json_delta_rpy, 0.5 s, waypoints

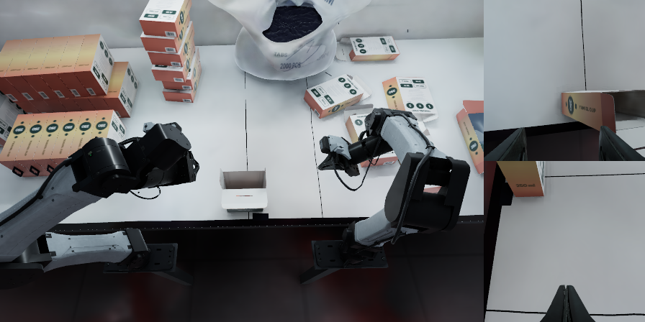R 228 -241 134, -1 71 -71, 100 0 -2, 2. L 160 134 279, 49 -26 -83, -2 -96 28, 50. Camera -145 -9 851, 49 1 -87, -2 -100 -2

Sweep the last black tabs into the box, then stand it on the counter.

{"right": {"position": {"x": 0.2, "y": 0.0, "z": 0.2}, "rotation": {"roll": 0.0, "pitch": -0.1, "yaw": -0.1}, "grip": 0.03}, "left": {"position": {"x": 2.8, "y": 4.1, "z": 0.0}, "rotation": {"roll": 1.0, "pitch": -1.5, "yaw": -0.5}}}
